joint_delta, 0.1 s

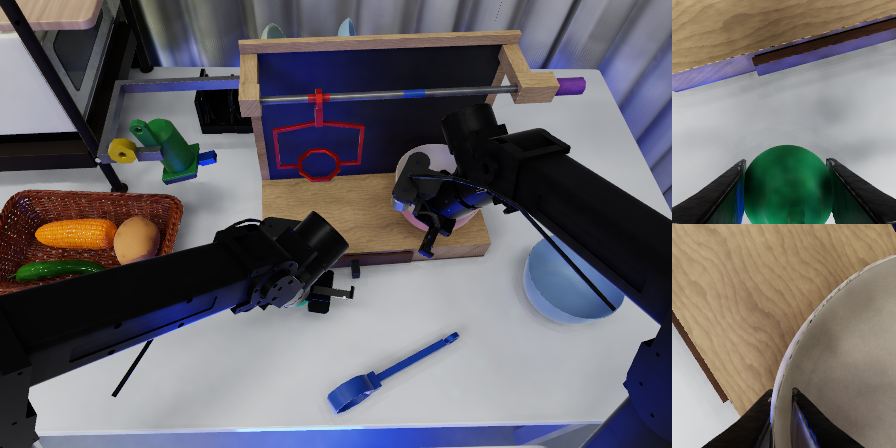R joints 16 101 81 -45 -9 -46, 396 -164 113, 33 25 -91, 87 -47 19, 7. L joints -48 105 73 -39 -14 -35, 298 30 54, 38 -8 -92, -18 -98 1, 38. Camera -4 -4 699, 55 -4 -84, -3 -100 3

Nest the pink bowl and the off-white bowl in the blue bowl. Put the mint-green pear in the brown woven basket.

R501493513473495503493 L522437468461506506489
